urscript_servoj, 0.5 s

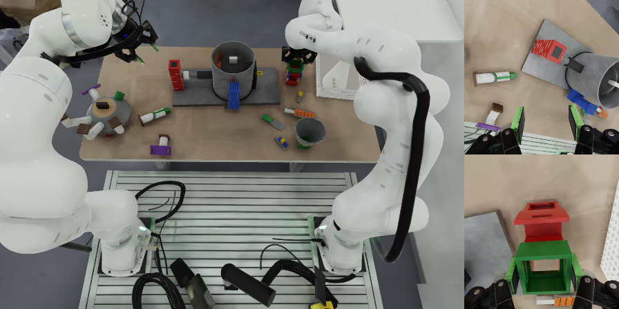R joints 0 27 17 -92 -8 117 25, 659 -262 83, 0 0 -100, -9 -100 0, 59. L joints 6 -21 -12 -122 -22 115 -29, 504 288 302, 23 -28 -93, 50 -78 36, 56. Camera -192 25 1009, 43 -2 -91, 0 -100 2
servoj([-0.0080, 0.4686, 0.2906, -1.6029, -0.1422, 2.0432, 0.4306]) # right
rq_move(71) # right
servoj([0.1121, -0.3701, -0.2020, -2.1360, -0.3874, 2.0155, -0.5092]) # left
rq_move(79) # left

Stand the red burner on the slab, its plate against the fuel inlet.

servoj([-0.0087, 0.4626, 0.2911, -1.5991, -0.1402, 2.0341, 0.4291]) # right
rq_move(203) # right
